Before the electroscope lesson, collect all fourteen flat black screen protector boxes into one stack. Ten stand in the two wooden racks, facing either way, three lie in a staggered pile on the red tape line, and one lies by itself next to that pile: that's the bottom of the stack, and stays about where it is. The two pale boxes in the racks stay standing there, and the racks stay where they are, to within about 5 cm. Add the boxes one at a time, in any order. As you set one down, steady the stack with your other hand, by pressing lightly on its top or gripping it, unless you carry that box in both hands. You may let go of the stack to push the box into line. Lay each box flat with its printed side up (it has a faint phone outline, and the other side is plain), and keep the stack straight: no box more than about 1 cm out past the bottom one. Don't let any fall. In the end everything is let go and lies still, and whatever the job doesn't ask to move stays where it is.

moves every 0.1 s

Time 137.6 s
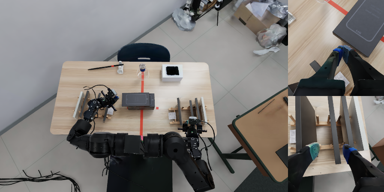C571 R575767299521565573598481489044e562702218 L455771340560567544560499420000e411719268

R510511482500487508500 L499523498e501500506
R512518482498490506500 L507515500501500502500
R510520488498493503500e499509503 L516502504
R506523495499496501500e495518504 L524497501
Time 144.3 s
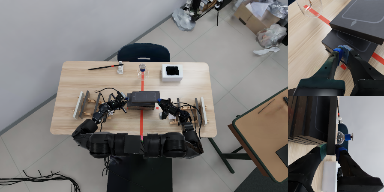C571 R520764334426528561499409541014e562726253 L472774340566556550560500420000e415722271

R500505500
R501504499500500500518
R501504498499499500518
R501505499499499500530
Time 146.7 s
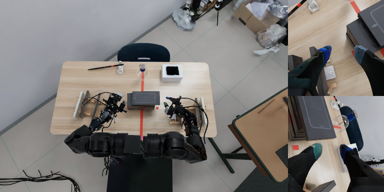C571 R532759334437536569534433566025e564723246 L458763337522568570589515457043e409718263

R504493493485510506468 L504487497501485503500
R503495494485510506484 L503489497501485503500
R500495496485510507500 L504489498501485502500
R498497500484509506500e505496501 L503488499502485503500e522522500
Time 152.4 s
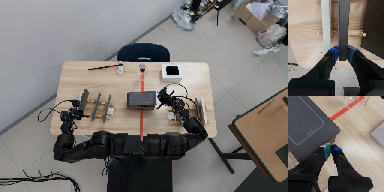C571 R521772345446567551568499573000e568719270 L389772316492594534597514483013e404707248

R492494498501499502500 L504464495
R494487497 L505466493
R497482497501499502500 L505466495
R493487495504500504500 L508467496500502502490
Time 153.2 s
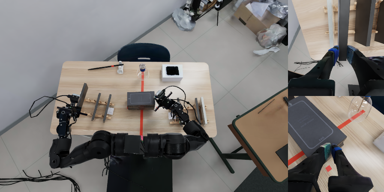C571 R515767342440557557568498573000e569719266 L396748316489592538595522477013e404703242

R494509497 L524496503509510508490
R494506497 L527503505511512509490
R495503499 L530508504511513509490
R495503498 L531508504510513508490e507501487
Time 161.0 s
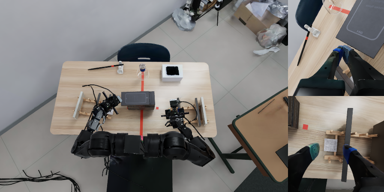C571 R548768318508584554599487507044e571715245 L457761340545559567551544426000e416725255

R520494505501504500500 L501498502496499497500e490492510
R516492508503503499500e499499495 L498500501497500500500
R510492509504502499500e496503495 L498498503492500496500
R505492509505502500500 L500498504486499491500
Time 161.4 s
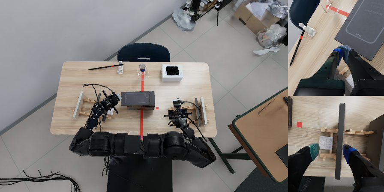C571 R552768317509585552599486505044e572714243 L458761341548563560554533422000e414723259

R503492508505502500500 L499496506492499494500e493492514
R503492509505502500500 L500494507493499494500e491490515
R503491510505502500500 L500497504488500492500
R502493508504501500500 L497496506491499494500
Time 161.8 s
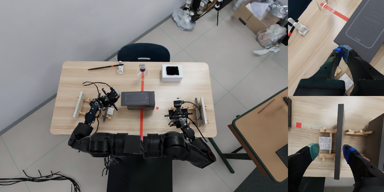C571 R553767318510584553599486504044e571714243 L458759343554566553559516421000e412721265

R501495505e495506498 L499495507492499494500
R500497503e494506497 L502497504488499491500e495491518
L502497505491499493500e493489515
L496497504
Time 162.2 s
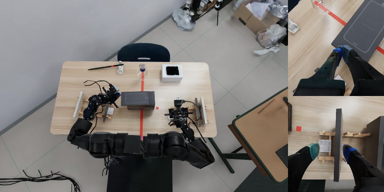C571 R553766319510583555599486503044e570715242 L459759344560566545560500420000e412719270

L495497503
L498500500
L498501499
L498501499
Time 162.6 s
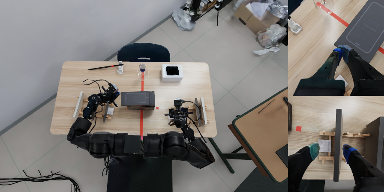C571 R553766319510583555599485503044e570715242 L459758345559566545560501420000e411719270

hold
hold
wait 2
R506507494495501498500 L493510491
R511514487491503496500 L486520482499500501500
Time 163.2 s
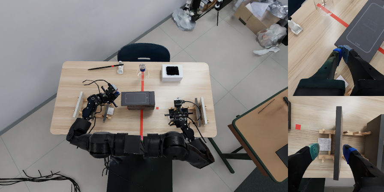C571 R554767318512585552599485503044e570716242 L458759343560565546560501420000e410718269

R512514487491502496500 L483525479497499502500
R511516491493501497500 L490526486e495494494
R511520493495501497500 L497526494e499498502
R509524496497500498500e493508499 L507517499
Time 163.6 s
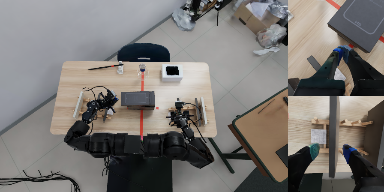C571 R558774314516588544598481503044e570716242 L454770338558569543561499420000e409717266

R507525499 L516500506502499500500
R505516499499501500460 L525493507503501498500
R506507499499501499460 L524497503
R505501501500500500470 L521499502
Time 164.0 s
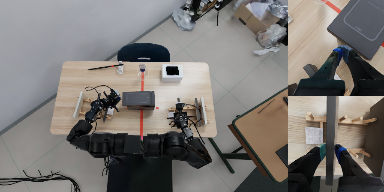C571 R560779313517589543598480503014e568718242 L460770340558568545561500421000e411719268

R505501500500500501486 L520498501e503502506
R501487503500500500487 L516498501e501499506
R496473506500500500487 L512497501
R494462510 L509496503
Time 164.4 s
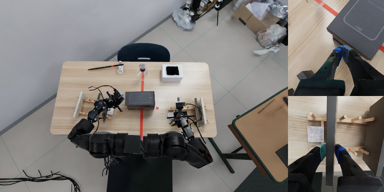C571 R558774313515590541598482503014e569717242 L464770340558568545561501421000e412720270

R498473511503499499490 L507497502
R498473511503500499490 L507497501
R496468508 L506498501
R496463512503500499490 L506498500
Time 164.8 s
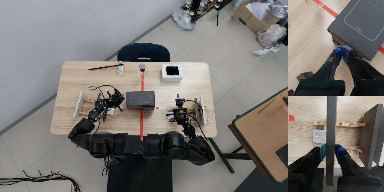C571 R556763316515590541598483502014e571716246 L465770340558568545561501421000e412720270

R493463517505500502490 L504487500502499499500
R490464520505502505490 L501476500
R488470528508504508490 L506469506508498503540
R487478531509506510490 L510470513513495507540
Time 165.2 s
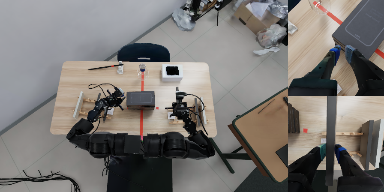C571 R551751324509587548600491498014e571717252 L467761342554566552564508423020e411719270

R484487531508507513490 L520469514516496507540
R482492530507506515490 L524468514516496506522
R488496521505504510490 L520477509511498503509
R489495522506505510490 L521477509512498502500
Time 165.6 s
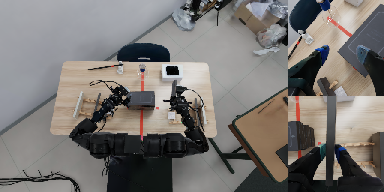C571 R546748333498584555599508491013e567722258 L472752347545560566567527431051e414721272

R485494527507506514490 L521473513515496505500
R488494522506505510490 L520477508511499503500
R489493522505505510490 L521475509511499502500
R485491528506506513490 L519473513514495505500
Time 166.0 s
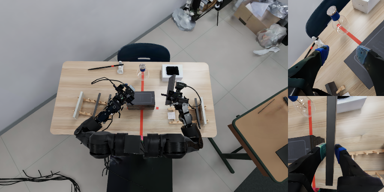C571 R540746342489578562596524486013e562726263 L477744351536552578567543440052e418724276

R488492523505505510490 L520476509511498502500
R488490522503505510490 L521477509511498502500
R485487526503506513490 L518475512513496505500
R486488524504505511490 L520478509511498503500
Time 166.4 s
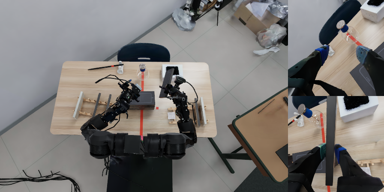C571 R535742352482572567590540481013e556728270 L484736355530541586566556451052e425726281

R487487523503505511490 L519476510511498502500
R485485526502505513490 L518475512513496504500
R486484525502504512490e477502523 L518476510512497503500
R487485525502505512490e474501522 L519476509511497503500
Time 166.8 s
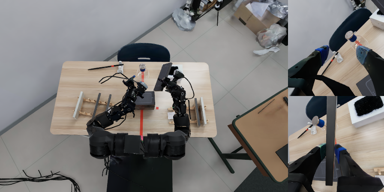C571 R529737360475567570581554478013e549729278 L489728359523529593564567463052e432727286

R487485525502506512490 L518476510511497503500
R489484524502506511490 L519476509511498503500
R495489515501504507490 L512485505507499501500
R496492512501503506490 L507493502503500499500
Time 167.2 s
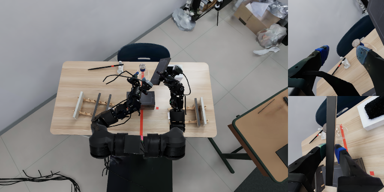C571 R525733367470563572573564475013e543729284 L494722361519520596563573473052e437727290

R495492513501503506490e484498510 L503497500
R493491513501503506490e482498511 L502497500
R494492511501502505490 L502497500
R496494508501501504490 L502497500
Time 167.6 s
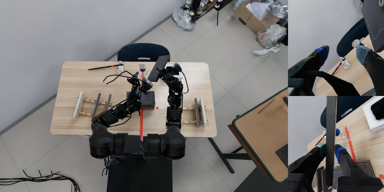C571 R523731371468560573567569473013e538728287 L494722362519519596563573473052e437727290

R497494508501501503490 L502497500
R497494508501502503490
R496493508501502503490
R497494507501502504490
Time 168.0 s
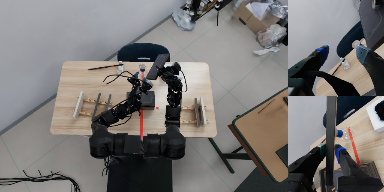C571 R522729374467558574565571473013e536727289 L495721362519519596563573473052e438727290

R499495505501501503490
R500497503
R500498502
R500498502
R500498502
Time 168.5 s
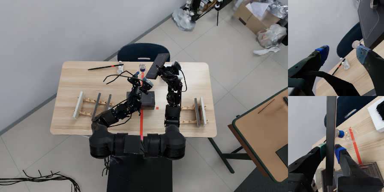C571 R521729374467558575563572472013e536727289 L495721362519519596563573473052e438727290

R500497502
R500498501
hold
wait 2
L509512496499500500500
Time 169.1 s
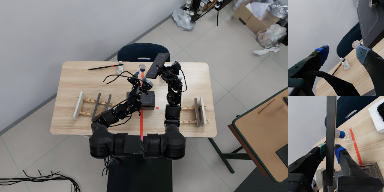C571 R521729375467557575563573473013e536727289 L495721362519518597563573474052e438727290

L517523492498499501500
L523530489497500501500
L525531492497501500500
L526531495497501500500
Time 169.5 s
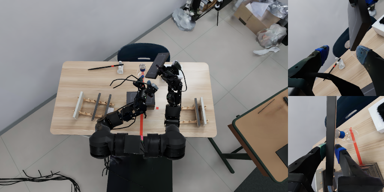C571 R521729375467557575563573473013e536727289 L502730360518519597563573474052e444730289

L520524505
L516515513
L509509521
L506505525
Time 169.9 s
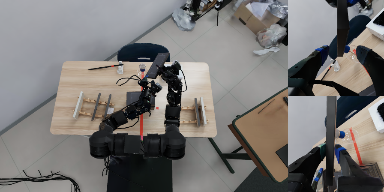C571 R521729375467557575563573473013e536727289 L508737365519521596562573472052e450730290

L503501516500500499460
L501500505500500499460
L501500500500500499462
L500501500499500500481
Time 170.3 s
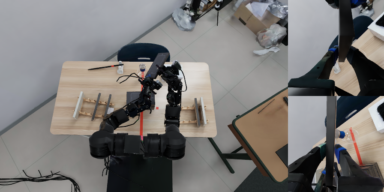C571 R521728375467557575563573473013e536727289 L508737367519521596563573472013e452729291

L501501500499500500487
L500500500500500500487
L501500500500500500487
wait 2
R501500500500500500533
R500500500500500500533
R500500500500500500526
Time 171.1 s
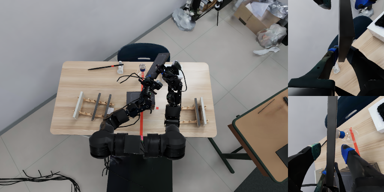C571 R521728375467557575563573473041e536727289 L509737367519521596563572472013e452729291

R500500500500500500507
hold
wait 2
R509489495
R518478489
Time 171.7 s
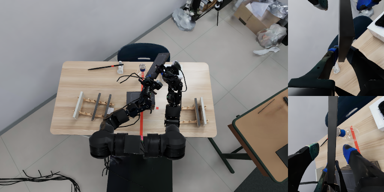C571 R521727373465558574562573473045e536727289 L509737367519521596563572472013e452729291

R527470487 Le496496505
R523479493503502498500e509497502 Le496496506
R512500488506495494500e505507489 L494497496501506506490
R505516479507488490500 L489496491502511511490
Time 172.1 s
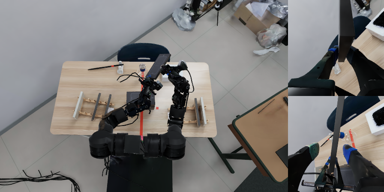C571 R527722368464554576567572480045e541727287 L509737366523522595558575468013e448727292

R503527473507485488500 L484496490503513514490
R509526473508486487500 L482497490503513515490
R509525473508486487460 L481497491504513514490
R509524474508486487460e522505465 L481496491504513514490
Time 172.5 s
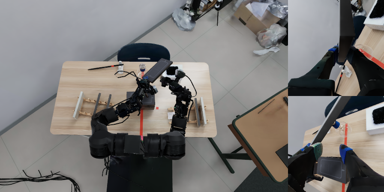C571 R528731358456552573579561504022e544732275 L504735362537523590534586463013e436724292

R508524474508486487469e523502465 L481498491503513514490
R508526473507486487488 L481497491503513514490
R502526476507485487500 L481497491503512514490e472486493
R501526480507486487500 L481496491503512514490e474486492
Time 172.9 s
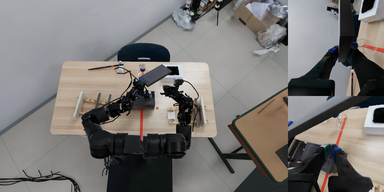C571 R528740349450551570585546528000e550733263 L499734358550529582509592462013e424719291

R493526485507485487500 L481496490503512513490
R487527488507485487500 L481497490504513514490
R483526489507484487500 L480495491505513514490
R483526489507484488500 L480496491504513514490
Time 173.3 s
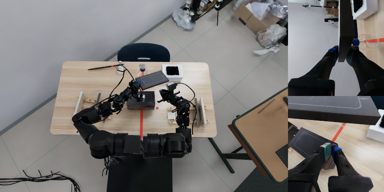C571 R522749345444551565583526550000e551733258 L493732353560535572484593468013e415712289

R484526490507484488500 L480495491503513514490
R484527490507485487500e514494498 L480495492504513513490e483483490
R484526490507485488500e517492500 L481494491504513513490e485484489
R486528488506484487500 L481495491503513512490
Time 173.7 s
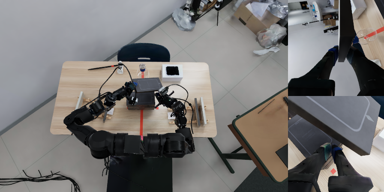C571 R515758342440553559573507568000e554731258 L487731349566544560461589478013e409705286

R491525491503489491500 L482496489503514512490
R496520495501494495500 L480494492504513513490
R500513499501498497500e514492505 L480496491503513513490
R501508500e518490506 L482495492503512512490
